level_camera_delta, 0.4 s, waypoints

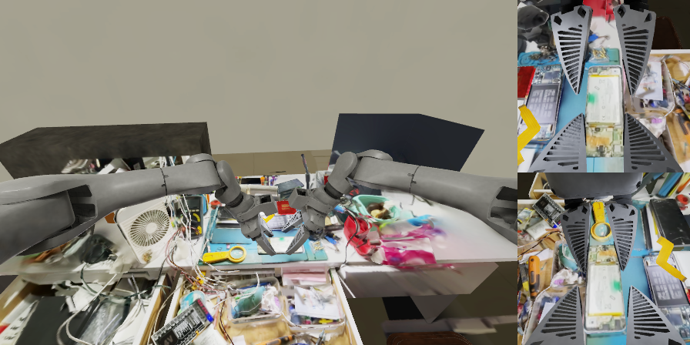R 95 596 483, -48 88 -1, -2 0 100, 83. L 38 607 480, 45 89 7, 6 5 -100, 65. Base. Camera 666, 0 54 84, 100 1 0

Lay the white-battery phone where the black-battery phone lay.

R502510498500500499501 L500500500500500500489 B500500500
